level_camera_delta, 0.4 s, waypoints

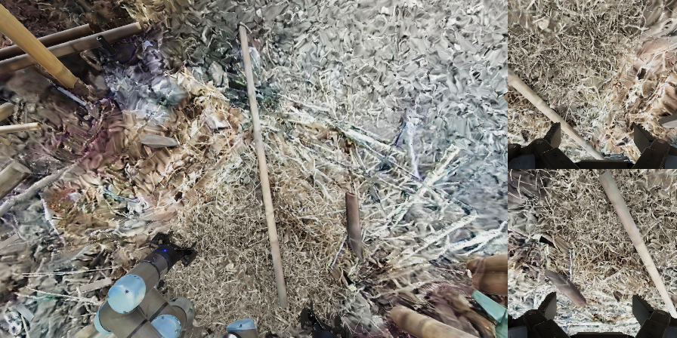R 227 913 -263, 22 87 44, -89 0 45, 88. L -249 934 -37, 19 90 40, -90 0 43, 88. Camera 1327, 0 97 22, 100 0 0

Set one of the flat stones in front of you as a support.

R496508517 L489510520498491499500
